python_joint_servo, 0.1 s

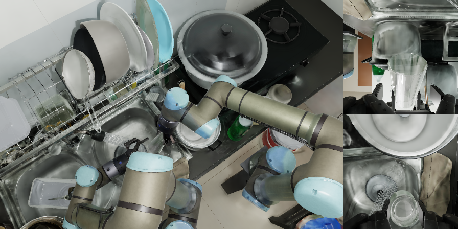R joints 110 -95 117 -116 -77 -62, 350 89 191, -2 24 -97, -99 10 5, 46. L joints -47 -107 -125 -126 46 179, 350 138 164, -4 -100 -4, 100 -4 0, 76. Camera 75 230 1264, 29 -20 -93, -57 -82 0
right.servo_j([1.921, -1.653, 2.036, -2.031, -1.338, -1.086])
right.gripper.move(0.046)
left.servo_j([-0.816, -1.862, -2.178, -2.202, 0.800, 3.120])
left.gripper.move(0.076)

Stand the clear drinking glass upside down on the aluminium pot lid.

right.gripper.move(0.006)
left.servo_j([-0.806, -1.861, -2.172, -2.210, 0.806, 3.121])
